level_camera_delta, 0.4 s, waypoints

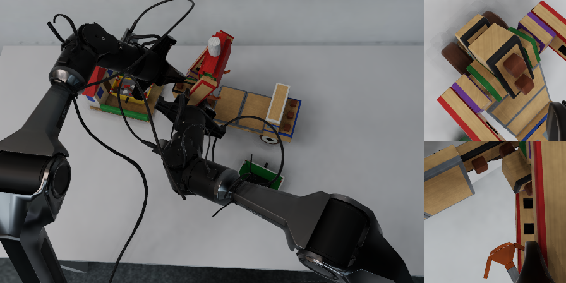R -77 680 409, 1 45 89, -85 -47 25, 31. L -112 686 471, 61 76 21, 56 -61 56, 0. Camera 849, -5 91 41, 100 6 0

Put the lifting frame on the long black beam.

R503504500500501499469 L500500500500500500500
